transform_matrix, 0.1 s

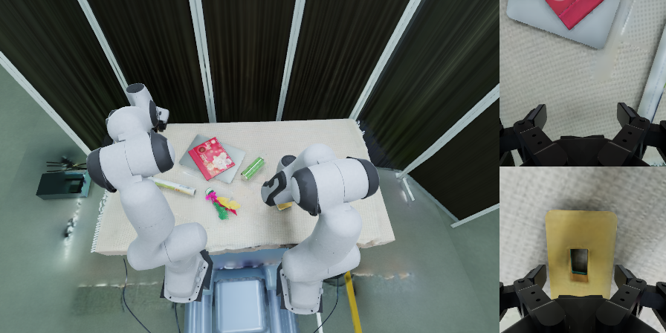R 359 -146 22, 1 0 -100, -48 87 0, 82. L 546 473 162, 0 0 -100, -100 -1 0, 85. Camera -190 -17 1230, 50 2 -87, 8 -100 2
right matrix: -0.875 -0.485 0.006 0.359 -0.485 0.875 0.003 -0.146 -0.006 -0.001 -1.000 0.022; gripper: 0.082
left matrix: 0.015 -1.000 0.000 0.546 -1.000 -0.015 -0.004 0.473 0.004 0.000 -1.000 0.162; gripper: 0.085

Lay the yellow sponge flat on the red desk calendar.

right matrix: -0.875 -0.484 -0.001 0.361 -0.484 0.875 0.002 -0.145 0.000 0.002 -1.000 0.019; gripper: 0.041
left matrix: 0.014 -1.000 -0.001 0.546 -1.000 -0.014 -0.003 0.473 0.003 0.001 -1.000 0.162
